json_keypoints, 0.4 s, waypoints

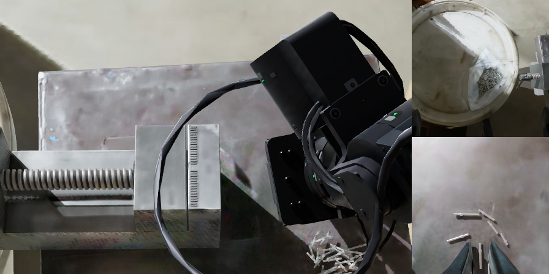R 332 -98 14, 42 8 -91, 21 -98 1, 15. L 273 347 310, 49 -2 -87, -2 -100 1, 98. Camera -2 -1 707, 47 -1 -88, 0 -100 1
{"right": {"points": [282.3, -106.8, 123.2, 328.5, -80.5, 14.2, 335.8, -114.7, 14.6]}, "left": {"points": [214.9, 350.4, 414.9, 272.0, 288.4, 311.0, 274.8, 406.6, 309.3]}}

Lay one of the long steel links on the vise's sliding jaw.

{"right": {"points": [280.9, -107.3, 119.2, 326.6, -87.7, 9.4, 331.2, -109.0, 9.7]}, "left": {"points": [214.9, 350.4, 414.9, 272.0, 288.4, 311.1, 274.8, 406.6, 309.3]}}
